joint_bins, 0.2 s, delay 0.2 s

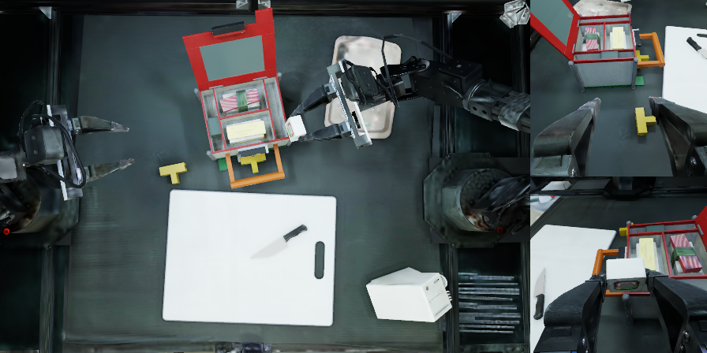R joints -49 1 44 95 62 -127, 134 -87 160, -32 90 -29, 95 29 -12, 36. L joints 42 -54 72 111 -29 -98, 95 223 176, 19 -88 -43, -98 -20 0, 47. Camera -4 -6 856, 7 -2 -100, 0 -100 2

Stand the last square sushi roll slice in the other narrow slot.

128 134 130 134 130 118 104 128 128 128 128 128 128 199
